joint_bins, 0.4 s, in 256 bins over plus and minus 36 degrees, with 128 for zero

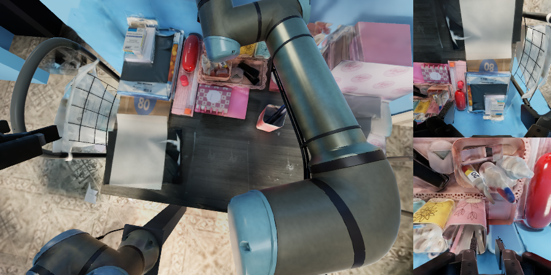R joints 110 -35 42 -121 -101 19, 849 98 166, 43 -3 -90, 2 100 -3, 26. L joints 73 -126 111 -104 -82 -14, 380 361 439, 49 0 -87, 0 100 0, 88. Camera 364 45 688, 15 9 -98, 13 -99 -7

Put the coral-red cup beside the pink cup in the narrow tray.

127 121 140 130 124 150 75 128 128 128 128 128 128 255
